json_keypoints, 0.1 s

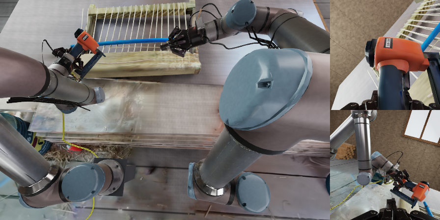R 536 38 372, -20 95 -24, 93 26 27, 0. L 599 519 245, 92 8 -39, -25 -66 -71, 43. Camera 75 -2 866, 34 4 -94, 5 -100 -2
{"right": {"points": [560.6, -75.7, 400.8, 527.0, 35.7, 369.7, 545.8, 41.1, 375.2]}, "left": {"points": [488.9, 509.4, 292.9, 590.9, 498.1, 223.1, 606.5, 540.1, 267.9]}}

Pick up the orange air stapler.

{"right": {"points": [560.7, -75.7, 401.1, 527.2, 35.7, 369.9, 545.7, 41.0, 375.4]}, "left": {"points": [477.3, 526.4, 273.9, 592.0, 528.9, 236.7, 596.4, 537.6, 258.1]}}
